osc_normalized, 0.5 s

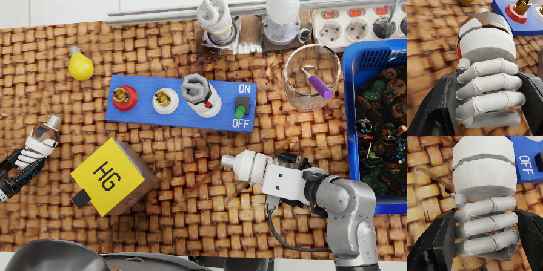R 196 -186 68, 27 64 -72, 96 -22 17, 52. L 218 305 60, 72 -52 -46, -40 -86 32, 49. Camera 145 -202 853, 15 19 -97, 4 -98 -18

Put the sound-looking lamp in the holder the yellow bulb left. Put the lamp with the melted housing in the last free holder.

[-0.003, 0.000, -0.001, 0.000, 0.000, 0.000, 0.01, -0.004, 0.002, -0.003, 0.005, 0.012, -0.002, 0.03]
